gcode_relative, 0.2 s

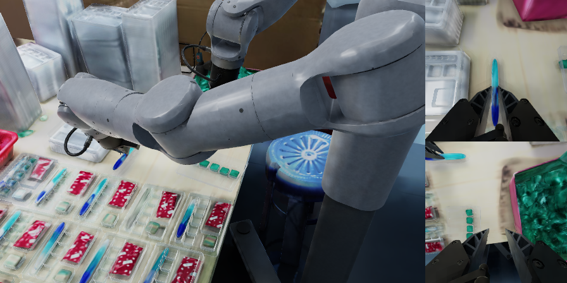R 365 -114 106, 9 1 -100, 6 -100 -1, 30. L 541 65 25, 6 -42 -91, -99 -13 0, 12. Camera -28 677 759, 35 -68 -65, -88 -47 2

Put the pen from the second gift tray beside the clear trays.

T1 G91 G1 X0.0 Y0.0 Z0.0 A0.0 B0.0 C0.0 S30.7
T2 G91 G1 X-0.2 Y0.6 Z-5.1 A0.0 B0.0 C0.0 S0.0
